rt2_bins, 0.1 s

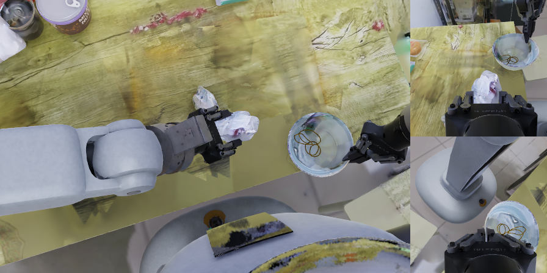R 147 -260 74, -5 41 -91, 71 66 26, 4. L 264 -77 112, 13 -64 -76, -99 -7 -11, 45. Camera 101 36 1003, 18 -6 -98, -30 -95 0

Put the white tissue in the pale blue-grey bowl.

0 141 132 128 128 128 120 255 128 128 129 128 128 127 154
